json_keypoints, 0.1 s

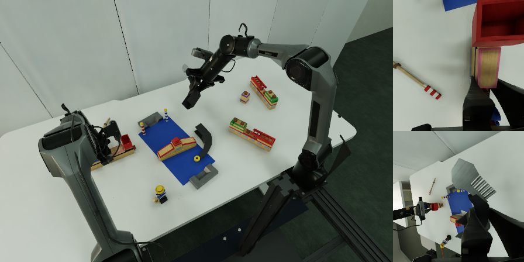R 446 -132 198, 32 42 -85, -11 -87 -47, 33. L 428 264 31, 1 -17 -98, -100 -1 -1, 31. Camera -179 207 804, 55 -30 -78, -48 -88 0
{"right": {"points": [407.8, -181.7, 300.3, 449.1, -108.7, 210.5, 443.1, -154.7, 185.7]}, "left": {"points": [427.3, 284.5, 149.1, 402.6, 263.4, 30.8, 453.7, 263.6, 31.1]}}

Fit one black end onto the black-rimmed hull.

{"right": {"points": [405.5, -170.4, 313.9, 443.3, -109.2, 217.3, 448.2, -127.1, 209.9]}, "left": {"points": [423.3, 271.2, 170.8, 410.6, 246.7, 53.6, 430.5, 247.5, 52.9]}}
